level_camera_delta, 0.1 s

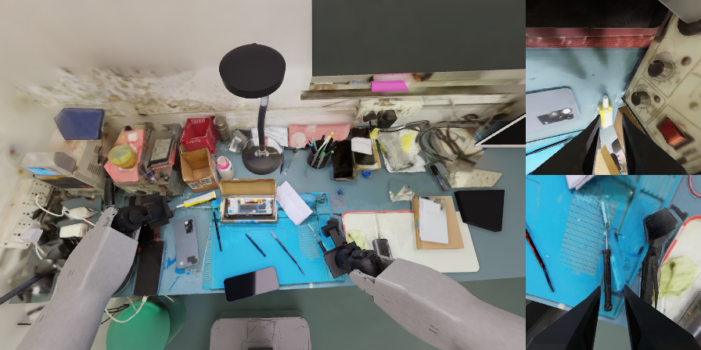R 207 726 40, -8 98 19, 92 -1 40, 32. L -342 709 203, 13 89 45, -32 -39 86, 30. Base. Head 0 63. Camera 774, -2 91 41, 100 3 0

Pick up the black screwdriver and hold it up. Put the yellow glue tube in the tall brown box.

R500502500500500500499 L514509498499501498499 B500500500 E500501
